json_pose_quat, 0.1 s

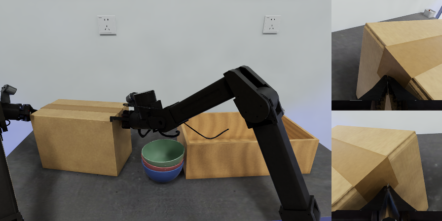R 426 125 181, 76 57 -32, 47 -82 -33, 0. L 500 432 183, 56 -75 -35, -72 -65 25, 0. Camera -326 29 521, 92 -7 -38, -7 -100 0
{"right": {"position": [0.426, 0.125, 0.181], "rotation": [0.280, -0.804, -0.117, -0.511], "gripper": 0.000}, "left": {"position": [0.500, 0.432, 0.183], "rotation": [0.324, 0.776, -0.265, 0.472], "gripper": 0.000}}

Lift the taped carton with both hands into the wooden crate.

{"right": {"position": [0.422, 0.131, 0.185], "rotation": [0.292, -0.799, -0.125, -0.511]}, "left": {"position": [0.499, 0.427, 0.187], "rotation": [0.333, 0.771, -0.265, 0.474]}}
